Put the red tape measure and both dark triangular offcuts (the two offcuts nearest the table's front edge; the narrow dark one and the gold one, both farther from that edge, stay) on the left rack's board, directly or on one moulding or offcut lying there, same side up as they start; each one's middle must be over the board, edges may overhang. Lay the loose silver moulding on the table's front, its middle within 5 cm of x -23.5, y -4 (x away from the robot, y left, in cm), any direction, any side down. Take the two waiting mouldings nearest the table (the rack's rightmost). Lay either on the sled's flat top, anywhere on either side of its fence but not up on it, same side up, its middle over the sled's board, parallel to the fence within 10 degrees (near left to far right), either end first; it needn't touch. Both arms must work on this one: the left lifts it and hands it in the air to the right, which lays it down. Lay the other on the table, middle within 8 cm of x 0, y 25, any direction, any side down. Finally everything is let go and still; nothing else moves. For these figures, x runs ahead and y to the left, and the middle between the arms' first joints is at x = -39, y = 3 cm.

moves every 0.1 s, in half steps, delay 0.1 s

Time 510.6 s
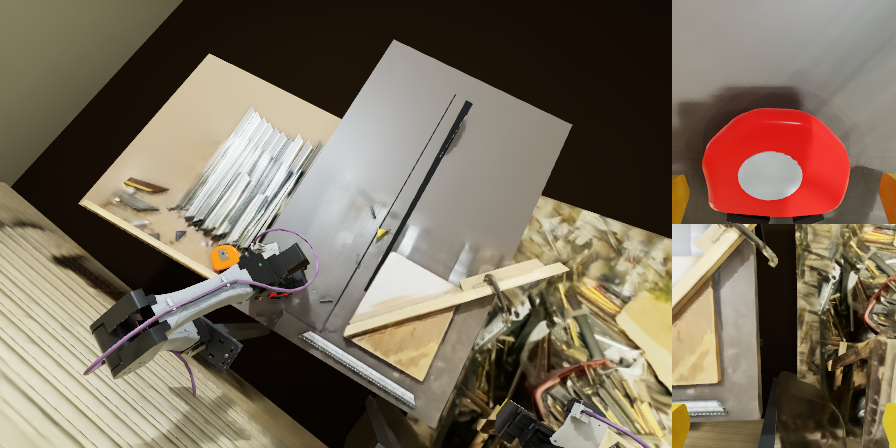C575 R590682209526588540584499446093 L466752273502600504595496530092

L497516499495500508500
L496512498497500507500
L494510499497500507500
L494510499497500507500
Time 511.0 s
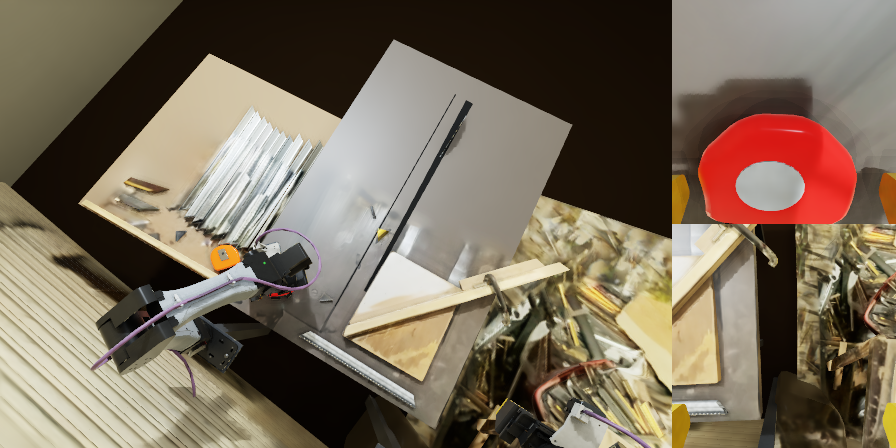C575 R590682209526588540584499446093 L466754273500600503595499530092

L494510499497498507460
L493510497496498505460
L494506499498500504460
L493506497498500504460
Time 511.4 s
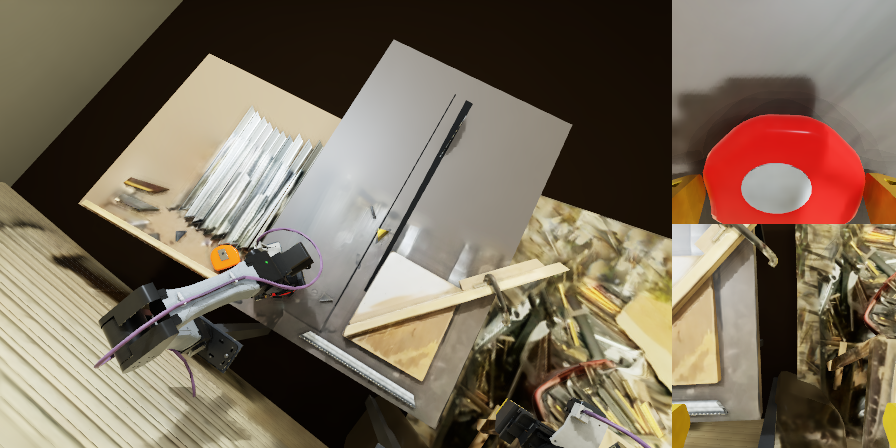C575 R590682209526588540584499446093 L466754273500600502595500531075

L493506497499500503460
L493506497
L493506497
L493506497
L493506497
L493506497
L493506497
L493506497
L493506497
L496480498506500491490
L496454498513500480490
L488434510520498473490
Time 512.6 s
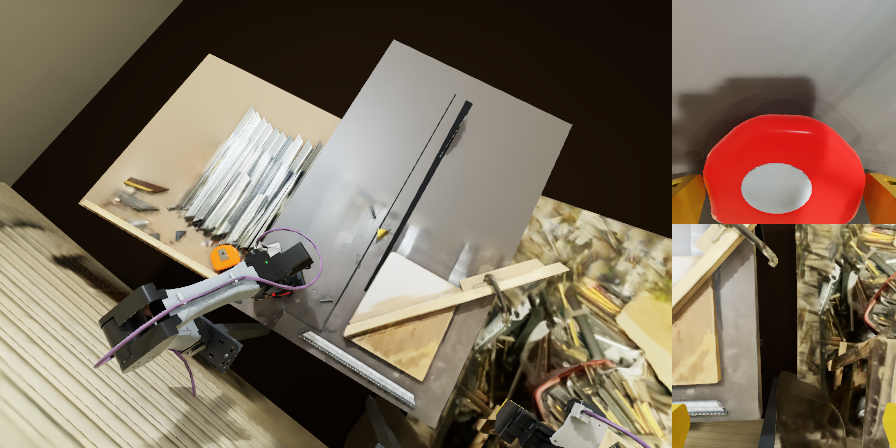C575 R590682209526588540584499446093 L465754273500600503595499531075

L485414529524498468490
L473430551519498478490
L452456562509498496490
L442480561501500509490
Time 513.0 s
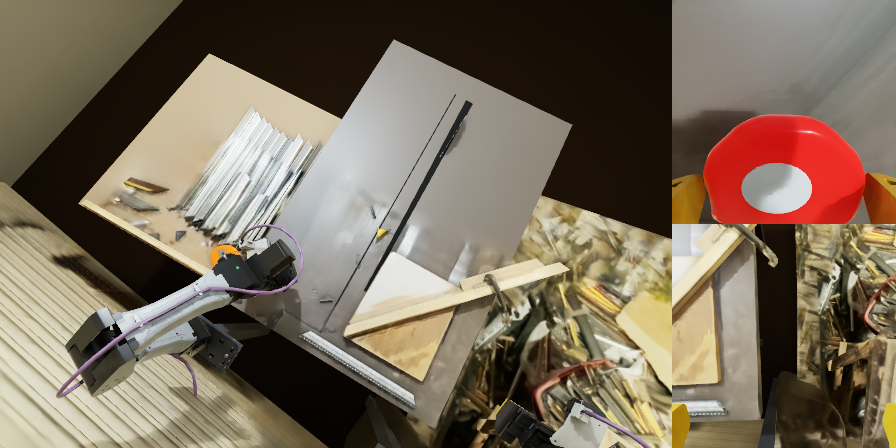C575 R590682209526588540584499446093 L462745277512599513593485534075

L443480563498504511490
L450474570498508508490
L453470575499508506490
L453470575498510504490
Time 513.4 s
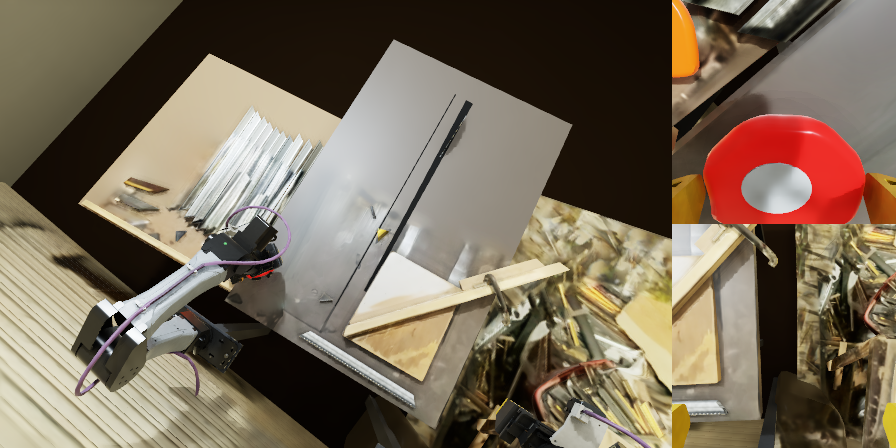C575 R590682209526588540584499446093 L450746288503600507592495539075

L451472572496512505490
L448472571495512503490
L447472570495514503490
L446474571494516502490
